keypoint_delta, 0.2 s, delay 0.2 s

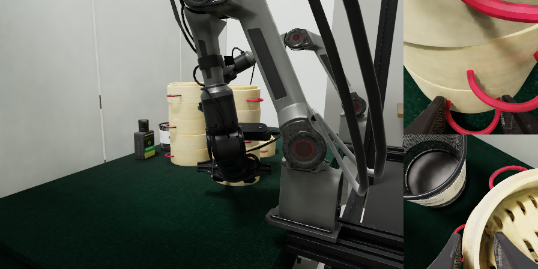R -24 198 1097, -53 85 -3, -3 1 100, 27. L 80 257 683, 13 56 82, 99 -1 -15, 43. Camera 289, 0 22 98, 100 0 0

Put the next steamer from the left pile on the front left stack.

R500482499493497529495496476 L501500500456504504540503491
